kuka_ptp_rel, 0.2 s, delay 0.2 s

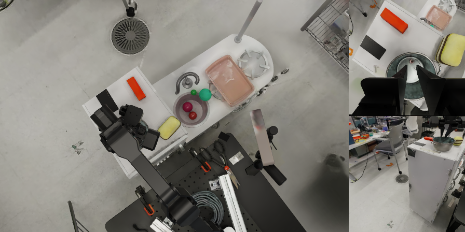R joints 7 125 126 -81 14 61, 457 18 70, 19 -22 -96, -81 -58 -3, 20. Camera 280 -25 1146, 12 -8 -99, -56 -83 0

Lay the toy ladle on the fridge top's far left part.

PTP_REL {A1 -0.05, A2 0.21, A3 -1.38, A4 1.06, A5 0.05, A6 3.36}
GRIP(19.7)
